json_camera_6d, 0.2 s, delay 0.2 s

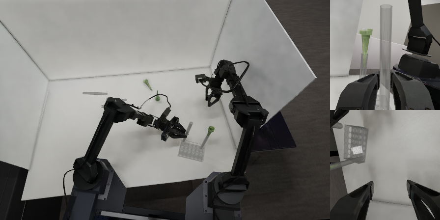R 230 -44 957, -25 78 57, 3 -58 81, 51. L 100 121 890, 88 33 -34, -48 60 -64, 14. Camera 990, 2 -49 -87
{"right": {"position": [0.230, -0.044, 0.957], "rotation": [-0.966, -0.227, -0.120, 0.035, -0.579, 0.815], "gripper": 0.051}, "left": {"position": [0.100, 0.121, 0.890], "rotation": [0.006, -0.728, -0.686, -0.477, 0.601, -0.641], "gripper": 0.014}}

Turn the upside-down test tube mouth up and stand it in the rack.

{"right": {"position": [0.230, -0.044, 0.957], "rotation": [-0.966, -0.228, -0.119, 0.036, -0.578, 0.815], "gripper": 0.052}, "left": {"position": [0.095, 0.135, 0.922], "rotation": [-0.136, -0.548, -0.825, -0.497, 0.758, -0.422], "gripper": 0.000}}
